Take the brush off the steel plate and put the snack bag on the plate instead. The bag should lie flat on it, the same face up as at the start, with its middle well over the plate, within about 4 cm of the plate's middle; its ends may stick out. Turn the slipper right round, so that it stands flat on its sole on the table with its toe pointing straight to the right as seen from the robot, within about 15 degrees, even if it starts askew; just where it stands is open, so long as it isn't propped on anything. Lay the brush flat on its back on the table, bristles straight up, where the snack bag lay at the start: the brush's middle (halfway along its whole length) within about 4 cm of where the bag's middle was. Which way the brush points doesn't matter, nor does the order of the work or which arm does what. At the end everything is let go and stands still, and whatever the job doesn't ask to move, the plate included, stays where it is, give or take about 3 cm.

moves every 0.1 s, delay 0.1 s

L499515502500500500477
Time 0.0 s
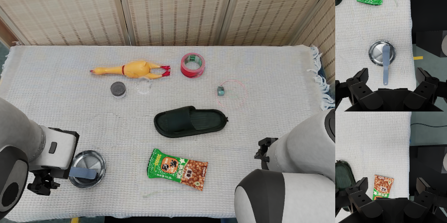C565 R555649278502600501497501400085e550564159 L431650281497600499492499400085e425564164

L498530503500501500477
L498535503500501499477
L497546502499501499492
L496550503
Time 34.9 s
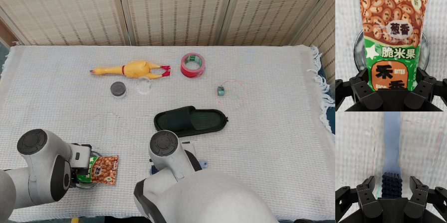C565 R499719295505600502516501401062e528568229 L418716293500600500502500400079e427562228

R497502499
R497501499
R497501499
R497501499
R497501499
R498501499
R498494499
R498488499
R498469499
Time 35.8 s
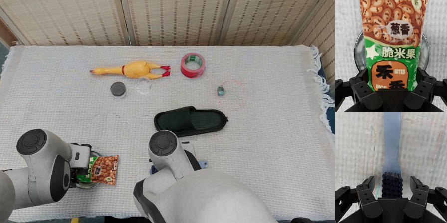C565 R499719295505600502516501401063e528568229 L418716293500600500502500400079e427562227

R499451497
R495436495498501504500
R491426493498501506500
R479435491498502512500
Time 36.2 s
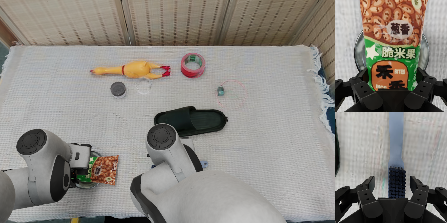C565 R497710297504600502515501401063e531565225 L418716293500600500502500400079e427562227

R468449488497502516500
R471468487497500515500
R468481487497499516500
R465487489497499518500
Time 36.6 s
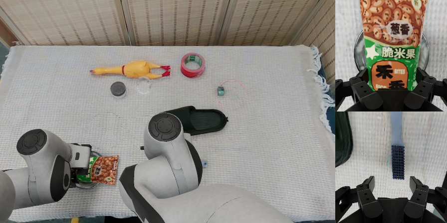C565 R488696297490600501510502401063e537561217 L418716293500600500502500400079e427562227

R465487492498499518500
R462489496499499519460
R458491498499500520460
R462494500500500518460
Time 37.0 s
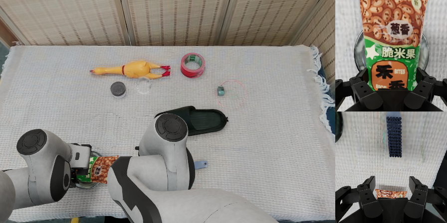C565 R476694294472596498508501400053e536561216 L418716293500600500502500400079e427562227

R460500502500500518460
R457504503500500519472
R461506504500500518481
R459507505500500518500
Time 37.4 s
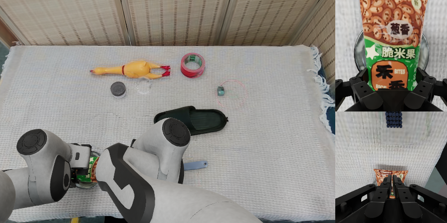C565 R463693293454589498505500400003e533562218 L418716293500600500502500400079e427562227

R457506506501500520500
R460504506501500519500
R457504505500500520500
R454503505500500521499
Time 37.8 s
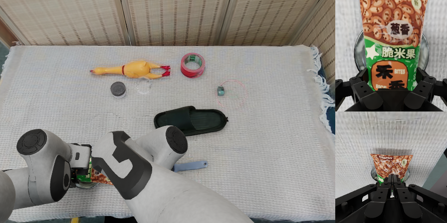C565 R451696292439580499502500400002e528566223 L418716293500600500502500400079e427562227

R459501505501500519499
R461504506501499516499
R464506506501499514499
R472503506502499511499
